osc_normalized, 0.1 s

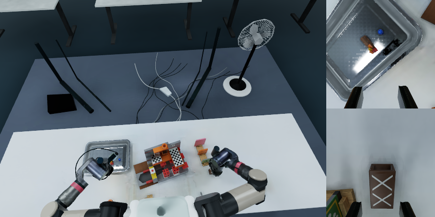R 304 -383 59, 0 0 -100, -100 -6 0, 47. L 346 344 169, 35 0 -94, -66 -71 -25, 46. Camera -96 -14 1426, 57 -3 -82, -8 -100 -2

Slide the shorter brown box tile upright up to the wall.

[0.001, 0.002, -0.024, 0.000, 0.000, 0.000, -0.99, 0.000, 0.000, 0.000, 0.000, 0.000, 0.000, -0.92]
